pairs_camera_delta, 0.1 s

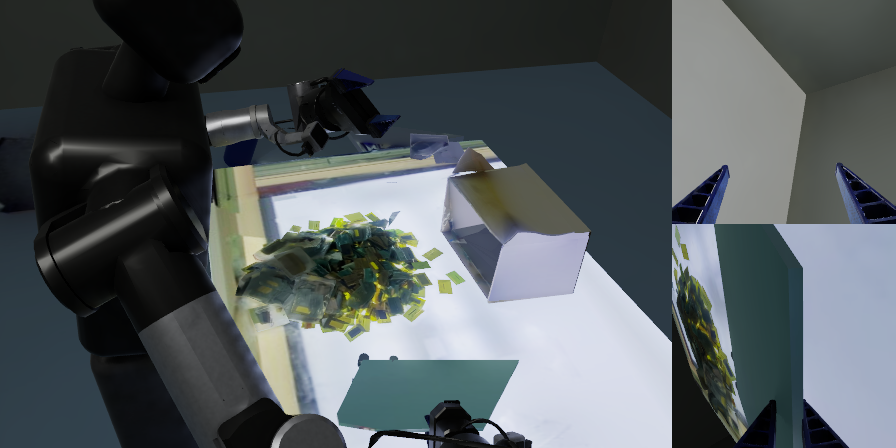R 150 320 981, -6 -3 100, -2 100 3, 18. L 77 -205 1028, 46 13 -88, 61 68 41, 75. Camera 895, 0 -79 -61

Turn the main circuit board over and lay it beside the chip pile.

R: position x=-2 y=+10 z=+2 rotation rx=-0.4 ry=+0.0 rz=+0.3 grip=-3 | L: position x=+0 y=+0 z=+0 grip=+1
